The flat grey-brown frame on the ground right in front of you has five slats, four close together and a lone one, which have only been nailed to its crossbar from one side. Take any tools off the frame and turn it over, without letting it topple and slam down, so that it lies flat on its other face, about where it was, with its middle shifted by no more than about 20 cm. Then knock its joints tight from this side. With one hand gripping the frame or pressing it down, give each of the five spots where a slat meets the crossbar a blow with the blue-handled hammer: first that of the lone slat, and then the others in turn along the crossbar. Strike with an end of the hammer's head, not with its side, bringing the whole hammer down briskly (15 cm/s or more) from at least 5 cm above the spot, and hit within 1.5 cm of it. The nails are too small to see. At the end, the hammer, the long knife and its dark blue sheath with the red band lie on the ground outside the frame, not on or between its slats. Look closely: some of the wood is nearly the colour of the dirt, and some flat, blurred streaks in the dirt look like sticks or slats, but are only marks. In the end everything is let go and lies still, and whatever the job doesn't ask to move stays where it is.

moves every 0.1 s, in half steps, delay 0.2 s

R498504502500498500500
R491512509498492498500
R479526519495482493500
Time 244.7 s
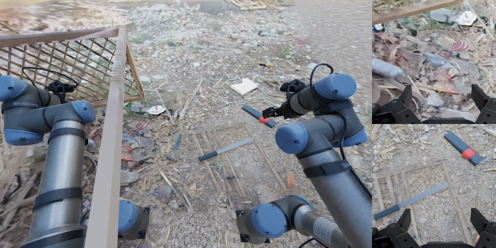C549 R600630370503588547600499497088 L374631372501587549600499500088

R465542529492472489500
R454558537488462486500
R443570542488454484500
R435582543487448482500
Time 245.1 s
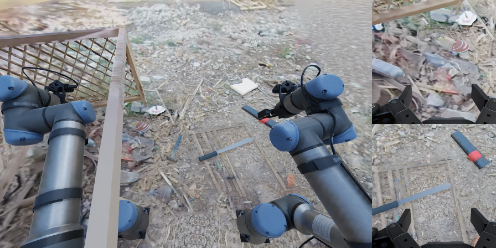C549 R594638376500590543598492516088 L374631372501587549600499500088

R427592541485442479500
R421604538483436479500
R418612534483432479500
R415618525485428481500
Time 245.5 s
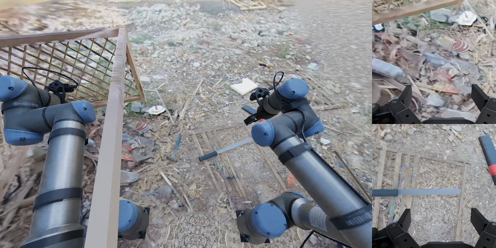C549 R582652383498594535587484548088 L374631372501587549600499500088

R414620517485426481500
R416624507483424481500
R417624499483424481500
R422622492484426485500
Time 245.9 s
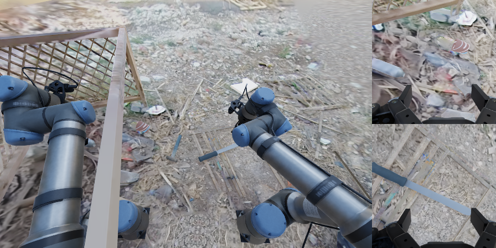C549 R565677386496598522548482586088 L374631372501587549600499500088

R427618485484428487500
R435612478485430490500
R441606473485434490500
R452596470487440492500
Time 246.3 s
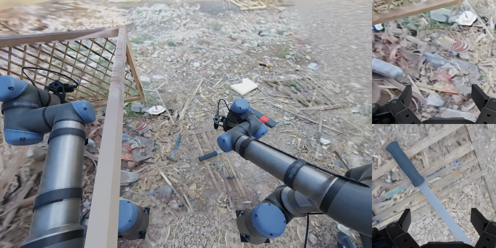C549 R553696384497599512508489599088 L374631372501587549600499500088

R460586470487448492500
R468572471489454494500
R473558476490464496500
R481542481494472497500
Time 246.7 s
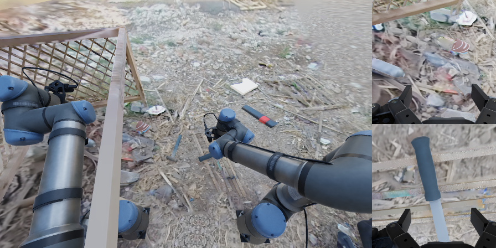C549 R545712379499600503473497596088 L374631372501587549600499500088

R488526488496484499500
R495512493498492500500
hold
hold
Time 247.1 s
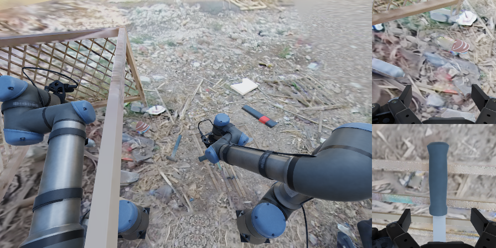C549 R542718376500600500461500592088 L374631372501587549600499500088

hold
hold
R500510500500500500470
R498520498500500500470
R498528498500502500471
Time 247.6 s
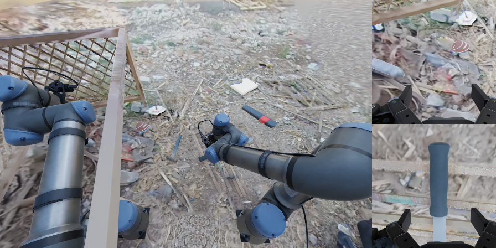C549 R542719376500600500461500592080 L374631372501587549600499500088

R497528495500502500486
R498530498
R498532498
R500532500
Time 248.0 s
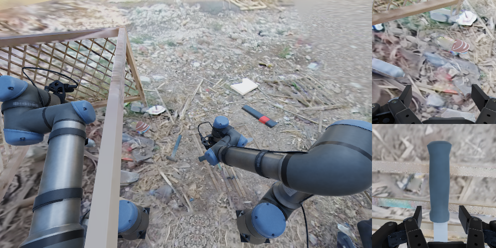C549 R542723375500600500461500592058 L374631372501587549600499500088

R500532500
R500522500
R500514500
R500504500500500500460
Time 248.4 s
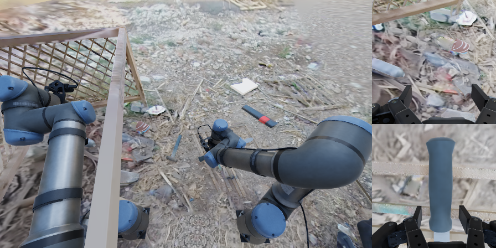C549 R542729376500600500461500592058 L374631372501587549600499500088

R500502500500500500460
R500500500500500500460
R500502500500500500460
R500472500500500500464
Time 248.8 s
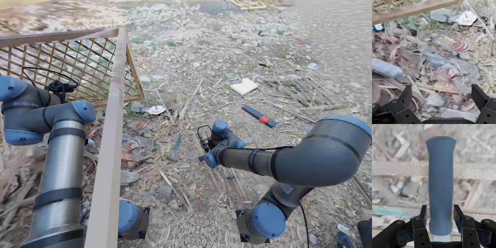C549 R542729376500600500461500592035 L374631372501587549600499500088

R500442500500500500464
R498400502500500500464
R498384502
R497418504
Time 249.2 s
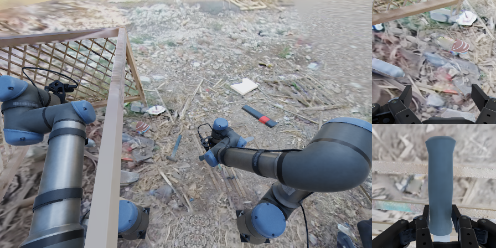C549 R542718375500600499462501592035 L374631372501587549600499500088

R498464502
hold
hold
hold
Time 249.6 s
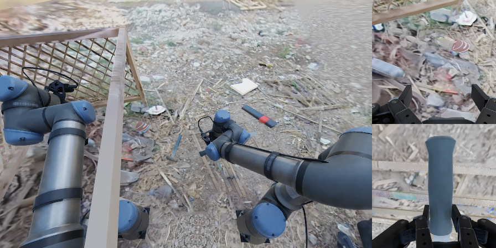C549 R542711376500600499461501592035 L374631372501587549600499500088

R495496509
R481492531
R462488565502498500490
R447486597500496500490
R436490626500494500490
R431496647500494500490
R427508661500492500490
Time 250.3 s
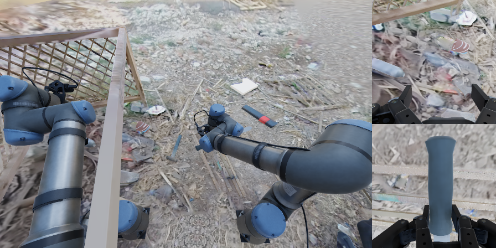C549 R533708391500600500460500591035 L374631372501587549600499500088

R430520667500492500490
R437532668500492500490
R446544664
R457552649500494498490
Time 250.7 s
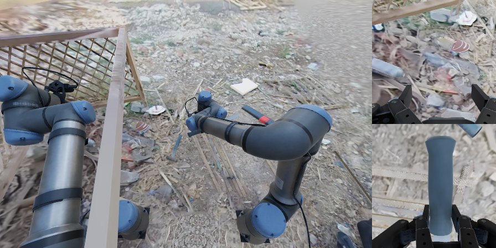C549 R520711422500600500455500589035 L374631372501587549600499500088

R466556630
R478550606500494500490
R488542579
R494528550
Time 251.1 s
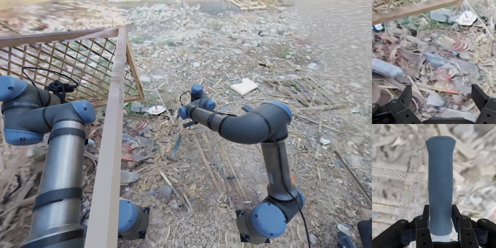C549 R513720446500600500452500588035 L374631372501587549600499500088

R497514522
R501504506
hold
hold
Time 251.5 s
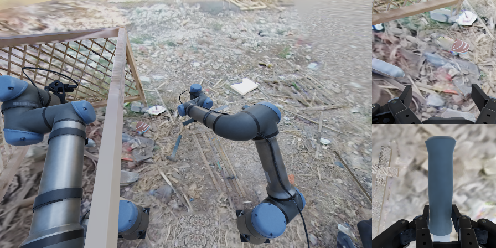C549 R512724452500600500452500588035 L374631372501587549600499500088

hold
R500510500
R500520500
R500528500
R500530500
R500522500
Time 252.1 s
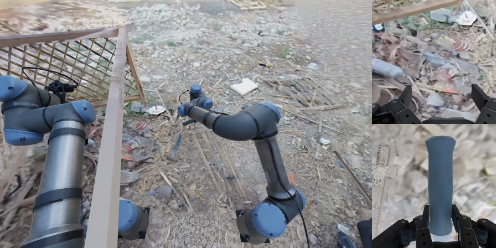C549 R512727453500600500452500588035 L374631372501587549600499500088

R500514500
R500506498500498498518
R500504498500498498518
R500468498500500500518
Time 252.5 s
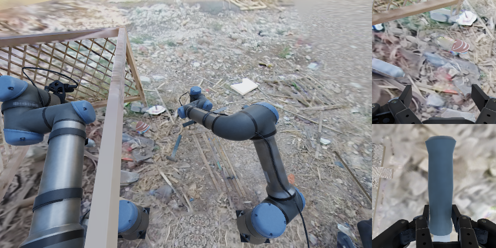C549 R512729453500600500452500587035 L374631372501587549600499500088

R500432498498500500513
R500400500
R500394502
R500432500
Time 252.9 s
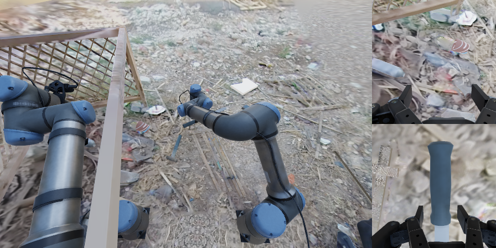C549 R512720452500600499451501587053 L374631372501587549600499500088

R500468500
hold
hold
R486498486502494500500
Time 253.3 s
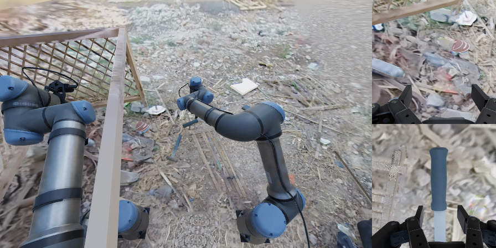C549 R512712453500600499451501587053 L374631372501587549600499500088

R444504443502478500500
R395510381500454500500
R362518321500434500500
R360522282500422500500
R378526267500418500500
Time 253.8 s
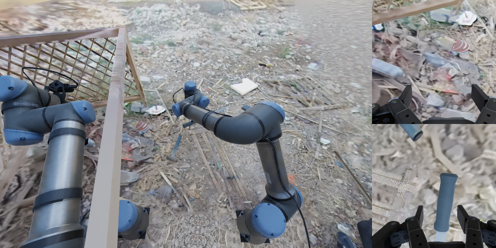C549 R497714434500600500432501573053 L374631372501587549600499500088

R411524278500424500500
R444522315500436500500
R470514378500460500500
R488506448500482500500
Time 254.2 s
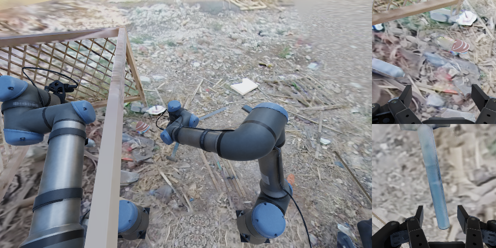C549 R478719394500600500405500533053 L374631372501587549600499500088

R498500488
hold
hold
hold
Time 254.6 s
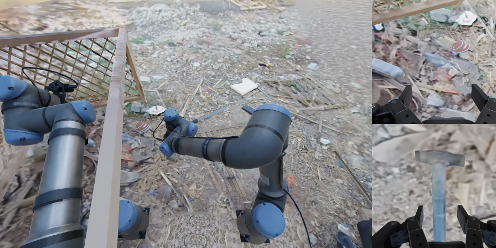C549 R477719387500600500403500525053 L374631372501587549600499500088

R500510502
R501520504
R501530504
R504532503
R502534502
R502536500
